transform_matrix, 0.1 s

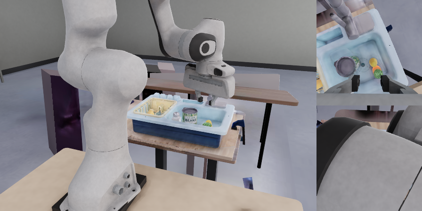R 367 -188 149, 1 1 -100, -38 -92 -2, 38. Camera -474 -352 467, 85 36 -37, 39 -92 -1
matrix: 0.924 -0.383 0.013 0.367 -0.383 -0.924 0.013 -0.188 0.007 -0.017 -1.000 0.149; gripper: 0.038

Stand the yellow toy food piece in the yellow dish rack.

matrix: 0.937 -0.350 -0.010 0.371 -0.350 -0.937 -0.002 -0.204 -0.009 0.005 -1.000 0.140; gripper: 0.039
